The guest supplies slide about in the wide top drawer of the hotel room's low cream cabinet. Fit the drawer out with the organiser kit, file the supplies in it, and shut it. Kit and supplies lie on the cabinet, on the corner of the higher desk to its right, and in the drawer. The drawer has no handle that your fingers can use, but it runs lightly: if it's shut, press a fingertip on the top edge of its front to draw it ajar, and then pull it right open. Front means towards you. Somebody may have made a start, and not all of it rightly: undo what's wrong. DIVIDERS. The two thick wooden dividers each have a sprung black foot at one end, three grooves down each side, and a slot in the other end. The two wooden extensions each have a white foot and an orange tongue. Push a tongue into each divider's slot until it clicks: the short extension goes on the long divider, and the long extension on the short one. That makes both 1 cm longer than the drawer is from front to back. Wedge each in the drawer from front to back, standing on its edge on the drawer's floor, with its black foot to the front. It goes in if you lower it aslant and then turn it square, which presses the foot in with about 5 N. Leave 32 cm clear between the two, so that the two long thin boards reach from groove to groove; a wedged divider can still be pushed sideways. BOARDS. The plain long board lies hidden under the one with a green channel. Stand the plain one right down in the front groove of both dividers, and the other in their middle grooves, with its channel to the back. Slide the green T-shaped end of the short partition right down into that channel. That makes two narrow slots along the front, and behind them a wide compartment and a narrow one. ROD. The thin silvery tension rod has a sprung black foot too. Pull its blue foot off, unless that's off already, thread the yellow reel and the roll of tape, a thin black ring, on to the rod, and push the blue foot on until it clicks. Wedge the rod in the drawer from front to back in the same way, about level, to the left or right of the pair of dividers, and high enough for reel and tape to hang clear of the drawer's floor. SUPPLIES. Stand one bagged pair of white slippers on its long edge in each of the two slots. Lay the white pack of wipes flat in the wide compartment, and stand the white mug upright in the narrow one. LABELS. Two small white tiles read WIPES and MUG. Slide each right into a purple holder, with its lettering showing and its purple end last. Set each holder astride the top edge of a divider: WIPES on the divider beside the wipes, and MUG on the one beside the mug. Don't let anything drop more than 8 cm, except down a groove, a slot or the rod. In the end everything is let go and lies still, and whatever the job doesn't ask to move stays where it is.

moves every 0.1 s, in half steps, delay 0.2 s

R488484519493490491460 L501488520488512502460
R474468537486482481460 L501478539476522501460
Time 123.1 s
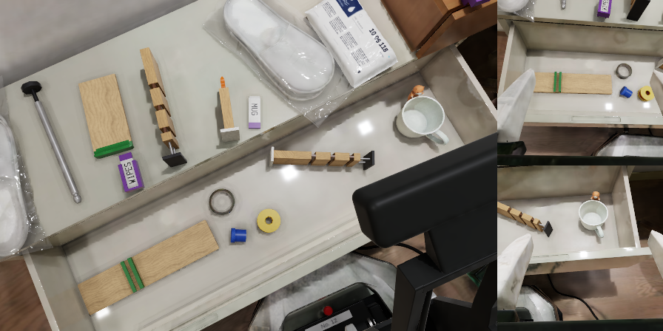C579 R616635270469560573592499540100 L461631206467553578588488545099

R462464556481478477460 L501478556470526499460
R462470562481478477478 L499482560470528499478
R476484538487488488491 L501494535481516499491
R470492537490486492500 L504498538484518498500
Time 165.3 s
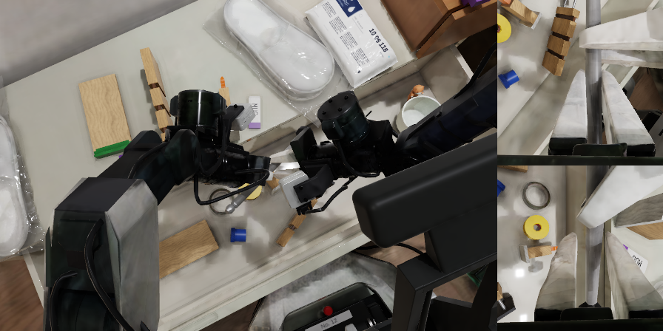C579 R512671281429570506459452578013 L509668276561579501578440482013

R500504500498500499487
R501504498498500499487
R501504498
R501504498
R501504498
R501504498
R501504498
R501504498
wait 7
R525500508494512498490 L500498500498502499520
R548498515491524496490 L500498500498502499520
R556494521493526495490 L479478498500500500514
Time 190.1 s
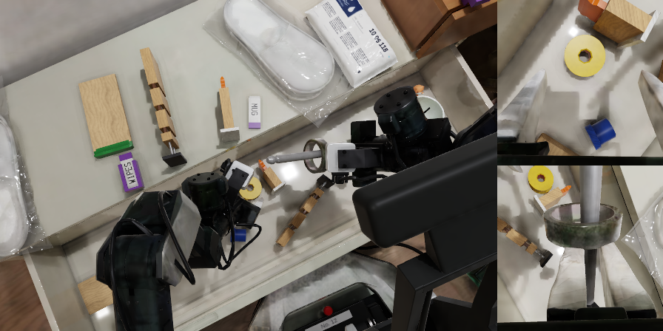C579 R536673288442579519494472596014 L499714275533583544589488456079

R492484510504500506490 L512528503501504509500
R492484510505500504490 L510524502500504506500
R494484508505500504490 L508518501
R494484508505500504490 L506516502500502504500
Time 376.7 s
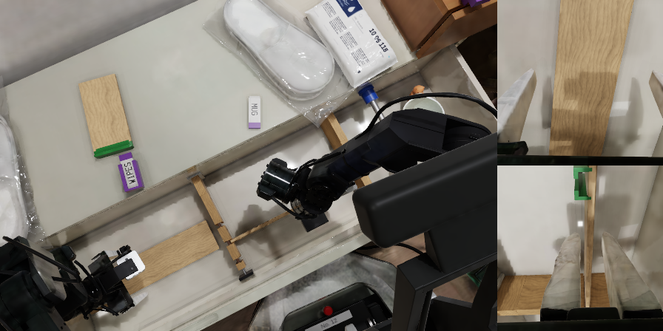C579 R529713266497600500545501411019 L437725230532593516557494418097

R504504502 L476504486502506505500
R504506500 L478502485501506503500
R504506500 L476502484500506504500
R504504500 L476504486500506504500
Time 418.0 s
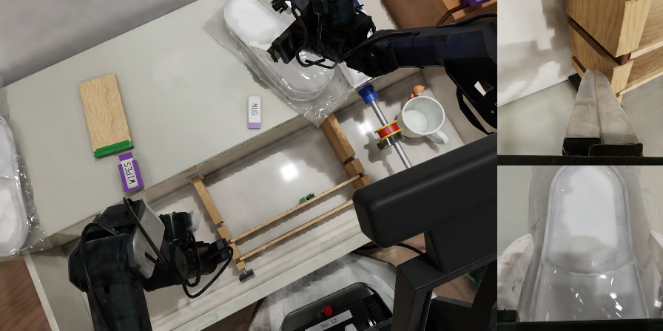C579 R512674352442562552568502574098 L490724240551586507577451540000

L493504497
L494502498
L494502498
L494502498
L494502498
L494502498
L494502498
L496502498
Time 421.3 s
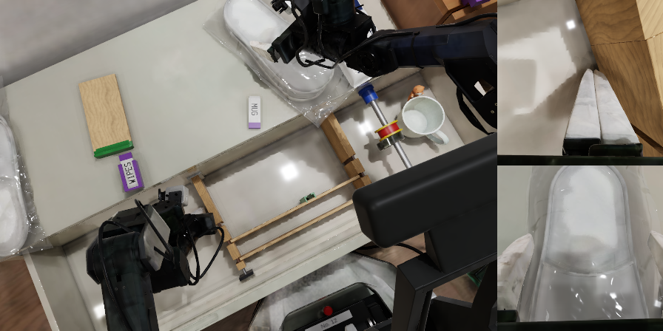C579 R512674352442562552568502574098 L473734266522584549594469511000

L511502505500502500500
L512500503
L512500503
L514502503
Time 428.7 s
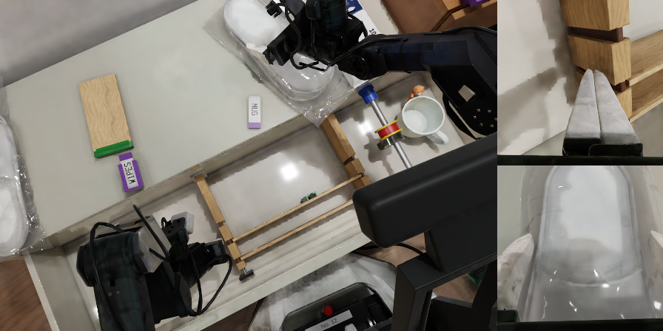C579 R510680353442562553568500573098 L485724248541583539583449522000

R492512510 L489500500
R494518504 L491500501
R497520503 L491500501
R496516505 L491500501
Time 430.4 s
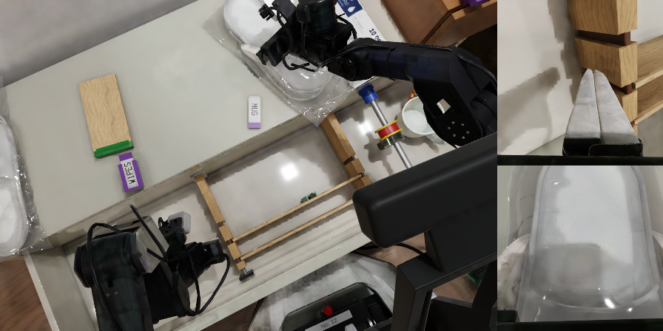C579 R508686356442561554568500573099 L483724249538584539584451523000

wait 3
R500502500501502498460
R500502500501502498460
R499502497500500500460
R499502497500500500460
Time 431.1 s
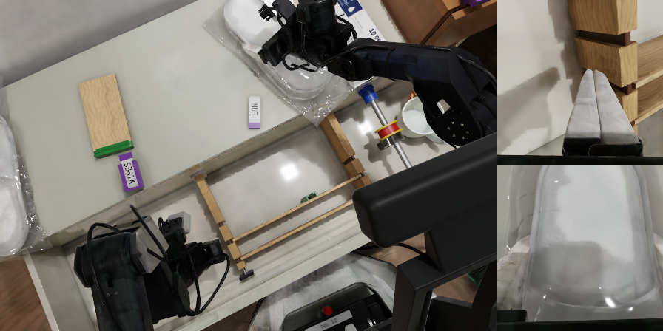C579 R508686356443561554569500573091 L483724249538584539584451523000

R499502497500500500460
hold
hold
hold
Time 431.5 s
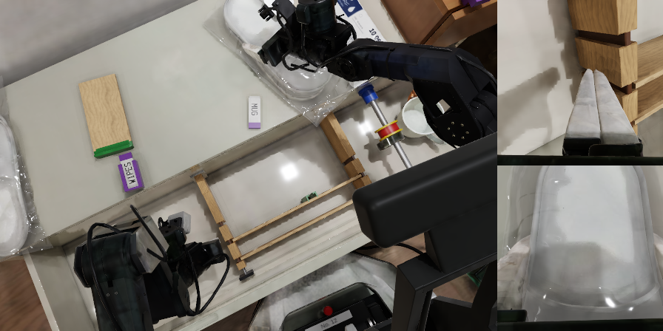C579 R508686356443561554569500573091 L483724249538584539584451523000

hold
R499468487496498500490 L491462496
R500436474493496501490 L480424490501498498500
R500424442485490505490 L491404501502488496500
R496416420479486513490 L510406506500480494500
R498430419478486512490 L529416508500480489540
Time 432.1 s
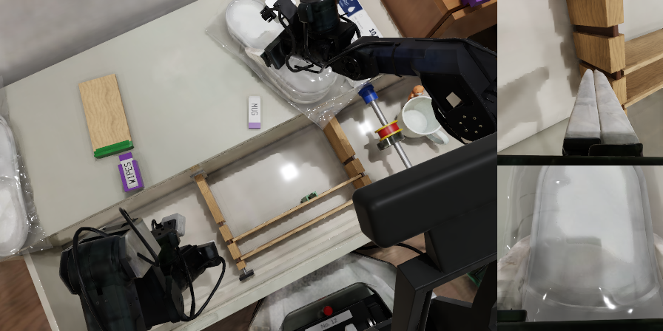C579 R509681350442565548566504575091 L480713247537584540582450527000

R502450427481488509490 L534422512500482489540
R503460434484488508490 L533430514499482491540
R505466431482488508490 L535430514500480489526
R506460433481490509490 L537430511500480489513
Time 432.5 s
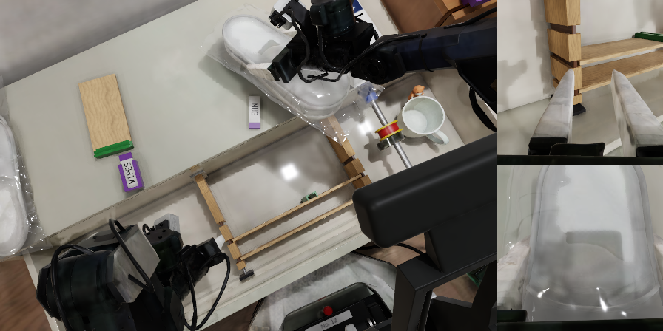C579 R510672334434568532559520579091 L485698250536582545574446540044

R505460435483490510490 L535430510499482491500
R508464434485488511490 L535430510500482489500
R507468429483488510490 L535428510500480489500
R508470432482490508490 L535430510500482489500
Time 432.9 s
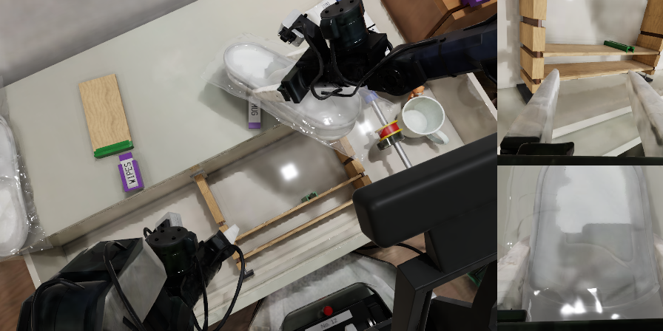C579 R511668322429568519552532579091 L490687252534580549564442551057

R510468433483488510490 L537428511500482489500
R512468434482488512490 L534428512500480489500
R514470434481490509490 L537426515503482488500
R515470433482490508490 L534426516503482488500
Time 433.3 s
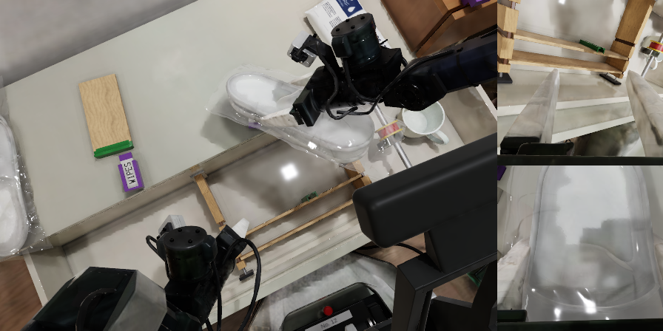C579 R514665306425566502543547577091 L496673253530579553549440563057

R515466433483488510490 L536426517503480488500
R514466434483488510490 L536426517502480490500
R518466436483490510490 L537426515501482487500
R518462436483490510490 L537424515501482487500
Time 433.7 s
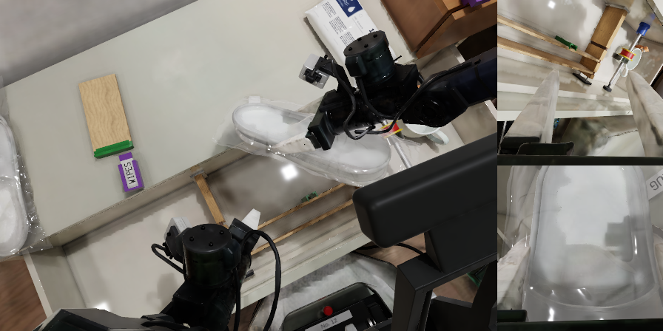C579 R518661292422562487535559573091 L502660255526578557535438570057

R519462439483488510490 L534426516503482488500
R518460445485490511490 L535430514503484488500
R517462453486492507490 L530440510502486490500
R514464460489494506490 L527448509501488492500
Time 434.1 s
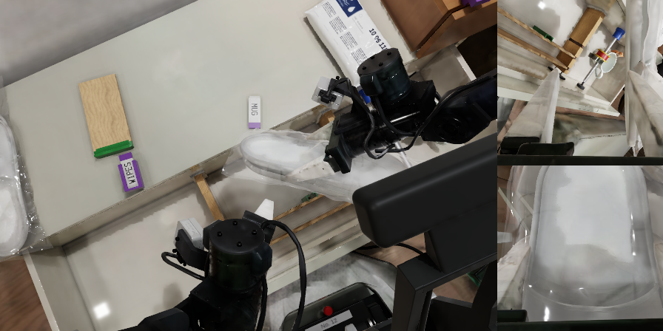C579 R522657279421555474526570567091 L507647258522577560519436575057

R508468469491494507490 L523458507501490492500
R508474475493494506490 L519466508500492494500
R503478488496498505490 L514478503500496496500
R499482497 L513486510502496496500
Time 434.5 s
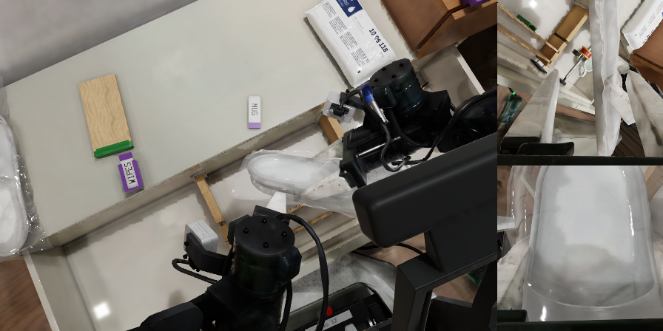C579 R525653272421551466522575563091 L511639259520576561511436576057

R496486500 L513492512
R496488500 L513496512500496496500
R497488503 L513498512499496497500
R497488503 L513498512499496497500
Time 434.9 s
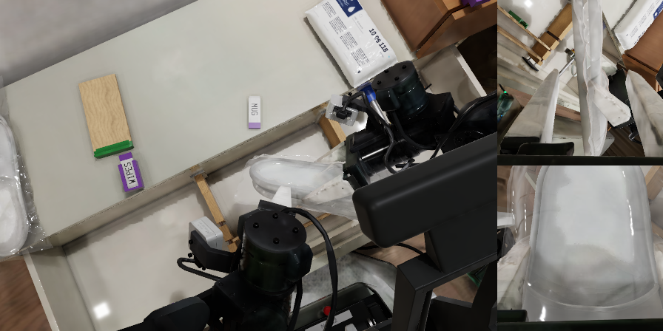C579 R525652271421551466522575562091 L512637261520575563507435576057

R497488503 L514498512499496497500
R497488503 L510500506
R497488503 L507500503
R496488505 L504498500
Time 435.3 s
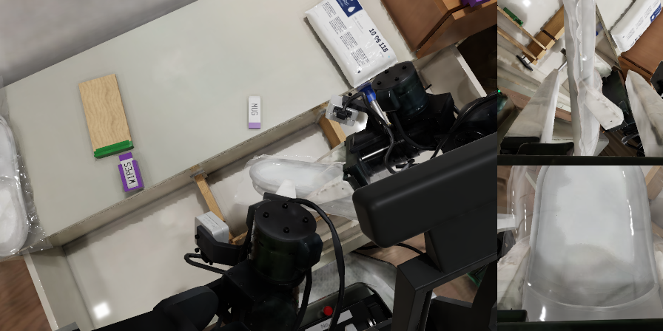C579 R525652271421551466522575562091 L514637263519575563504435576057

R496488505 L504498500
R497490503
R497490503
R497490503
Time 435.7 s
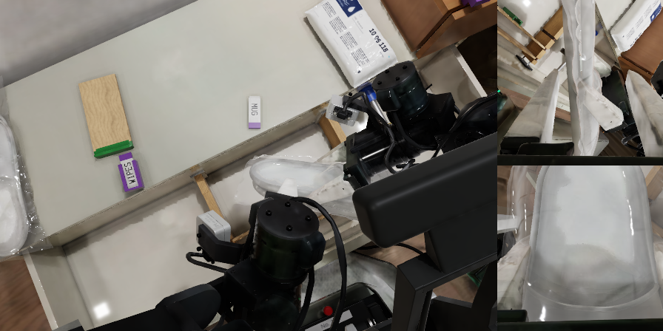C579 R525652271421551465521576562091 L514637263519576563504436576057

R497490503
R497492503
R497492503
R497492503
R497492503
R497492503
R497492503
R497494501
R497494501
R497494501
R497494501
R497494501
R497494501
R497494501
R497496501
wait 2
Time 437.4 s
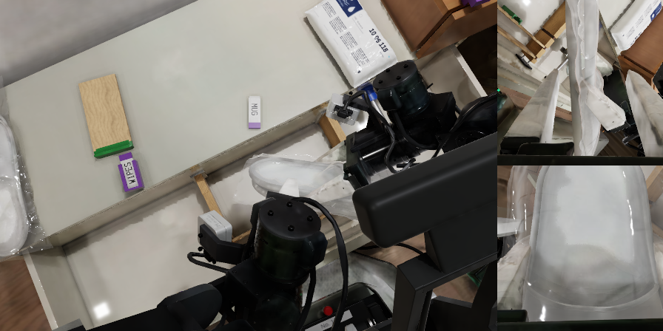C579 R525651271420550466521576562091 L515637263519576563504436576057

hold
L501518507501500498500
L505534515502502496500
L504542512
L500528504
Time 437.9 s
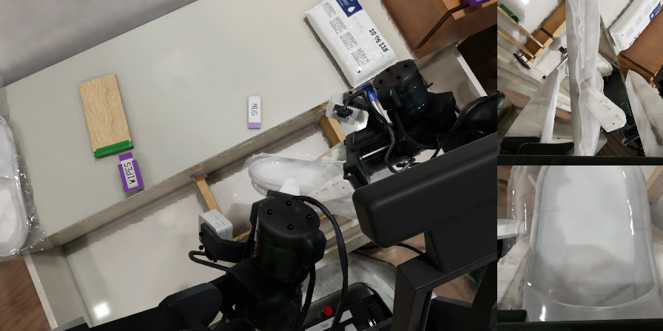C579 R525651271420550466521576562091 L515638264520575563503435576057

L501520507
L502516512
L502518512
L502514512
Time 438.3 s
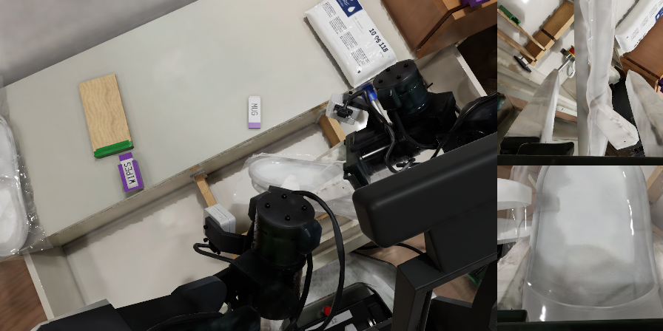C579 R525651271420550466521576562091 L516644266520575563504436576057

L504512512
L504512512
L502512512
L500508511
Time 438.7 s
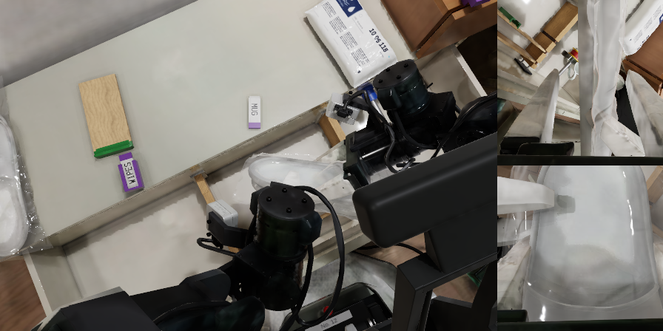C579 R525651271420550466521576562091 L517646267520575562504436576057

L500502506
L500500504
L498500504503500499460
L498500504503500499460
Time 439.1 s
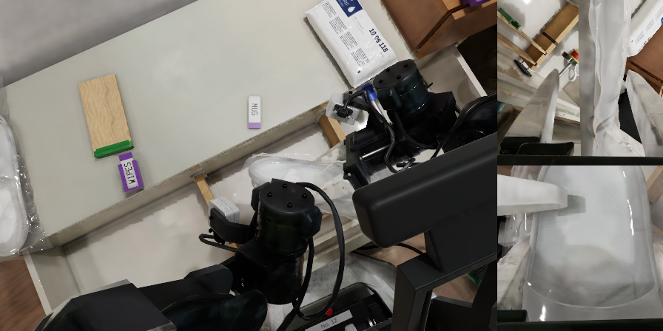C579 R525651271420550466521576562091 L517648269520576562504436577057

L499500502501502498460
L500502500500502500475
L500500500500502500478
L500500500500500500478
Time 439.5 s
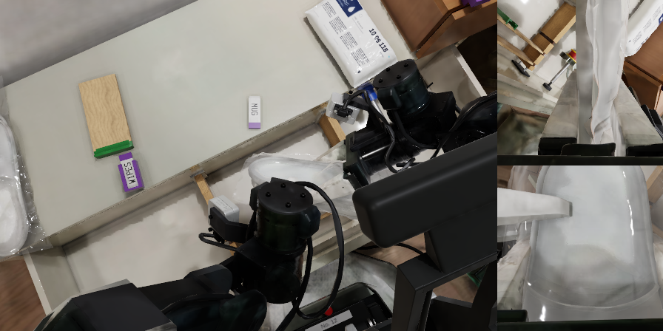C579 R525651271420550466521576562091 L517647269521575563504435576022

L500500500501500498478
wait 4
R500500500500500500514
R500500500500500500509
R500500500500500500507
hold
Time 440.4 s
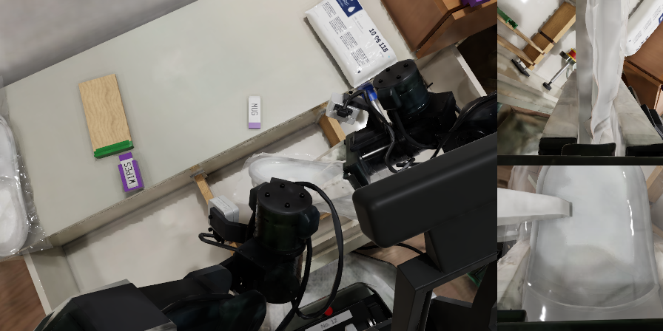C579 R525651271420550466521576562095 L517648269521575563503435576022

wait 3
R525486512
R549472522
R551468528
R540488545507508492500 L498526488486492503490
